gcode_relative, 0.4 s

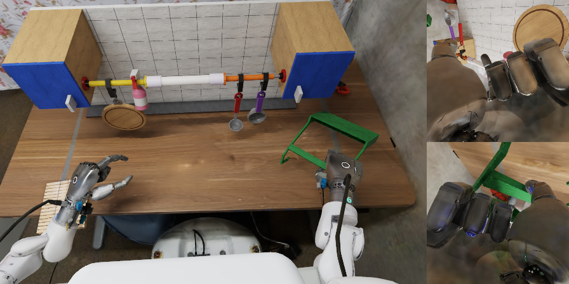R 373 -375 156, 39 -17 -90, -65 64 -40, 17, tips -42 -152 238, -40 -177 238, -19 -147 138, 2 -149 134, 22 -156 126. L 389 230 161, 47 -78 -42, 82 22 53, 42, tips -75 142 227, -75 196 228, -35 155 128, -17 158 123, 1 165 116. Camera 19 -17 903, 52 -2 -85, -5 -100 0

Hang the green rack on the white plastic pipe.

T1 G91 G1 X-25.9 Y35.5 Z5.7 A-6.6 B3.3 C9.4 S0.0
T2 G91 G1 X-3.7 Y-16.2 Z-0.4 A10.7 B-5.9 C-2.5 S41.9
